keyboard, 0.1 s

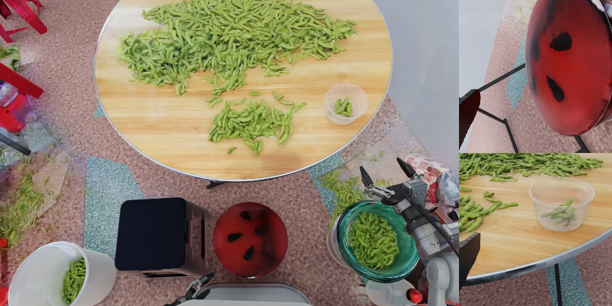R 345 725 267, -22 28 93, 98 1 22, 100. L -136 1128 -30, 67 52 53, -22 82 -53, 100. Camera 880, -6 92 39, 100 6 0

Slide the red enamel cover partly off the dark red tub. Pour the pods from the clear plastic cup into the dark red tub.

L> d1 f2 s1 e1 j1
